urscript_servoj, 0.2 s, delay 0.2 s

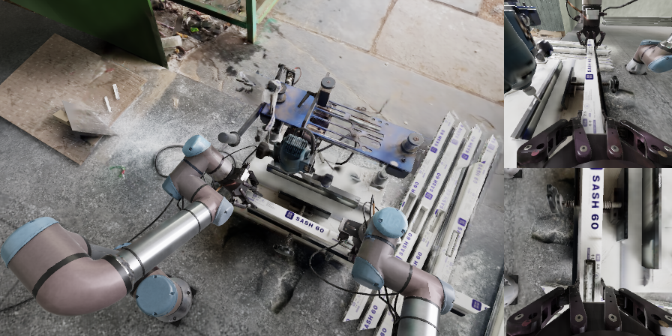R joints 88 -99 117 -107 -90 88, 409 -194 205, 0 0 -100, 100 0 0, 41. L joints 76 -96 126 -132 -131 -108, 412 168 219, 0 -67 -74, -100 0 0, 41. Camera 69 15 1253, 39 19 -90, 44 -90 0
servoj([1.5312, -1.7359, 2.0348, -1.8682, -1.5661, 1.5438]) # right
rq_move(134) # right
servoj([1.3307, -1.6780, 2.2022, -2.3058, -2.2910, -1.8768]) # left
rq_move(135) # left

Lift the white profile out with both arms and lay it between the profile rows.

servoj([1.5307, -1.7434, 2.0044, -1.8301, -1.5642, 1.5428]) # right
rq_move(190) # right
servoj([1.3918, -1.7160, 2.1448, -2.1572, -2.3022, -1.7965]) # left
rq_move(64) # left
